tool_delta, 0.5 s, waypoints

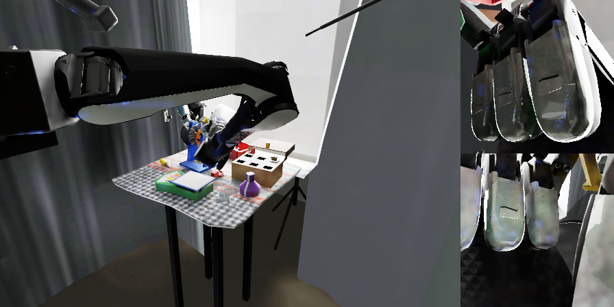R -78 246 880, -77 -14 62, -59 51 -62, 11, tips 52 91 63, 57 58 69, 21 78 1, 33 77 -15, 45 76 -30. L -141 285 1023, 49 55 -68, 71 21 68, 12, tips 29 -99 67, 31 -62 74, 12 -85 1, 27 -83 -11, 43 -81 -24. Camera 416, 0 37 93, 100 0 0

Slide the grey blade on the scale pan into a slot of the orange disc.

R501502515499498501489r500500500 L500500500500500500488t500500500i500499500
